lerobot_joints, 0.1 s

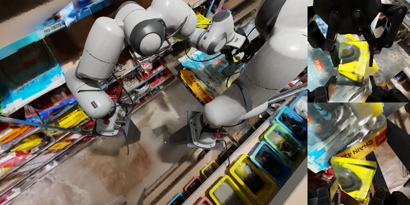R joints 23 14 -55 -126 29 107 32, 410 -462 192, -18 44 -88, -98 -17 11, 63. L joints -44 43 -19 -89 -11 160 32, 403 -422 193, 5 -56 -82, -98 -18 7, 63. Camera -189 5 887, 33 3 -94, 12 -99 1
{"right_j1.pos": 22.5, "right_j2.pos": 13.8, "right_j3.pos": -54.7, "right_j4.pos": -126.0, "right_j5.pos": 28.5, "right_j6.pos": 106.7, "right_j7.pos": 32.2, "right_grip.pos": 72, "left_j1.pos": -43.8, "left_j2.pos": 42.7, "left_j3.pos": -18.9, "left_j4.pos": -88.8, "left_j5.pos": -11.2, "left_j6.pos": 159.7, "left_j7.pos": 32.3, "left_grip.pos": 72}

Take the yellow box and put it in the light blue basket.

{"right_j1.pos": 22.6, "right_j2.pos": 13.4, "right_j3.pos": -54.7, "right_j4.pos": -126.3, "right_j5.pos": 28.7, "right_j6.pos": 106.6, "right_j7.pos": 31.9, "right_grip.pos": 27, "left_j1.pos": -43.9, "left_j2.pos": 43.0, "left_j3.pos": -18.9, "left_j4.pos": -88.5, "left_j5.pos": -11.1, "left_j6.pos": 159.7, "left_j7.pos": 32.1, "left_grip.pos": 27}
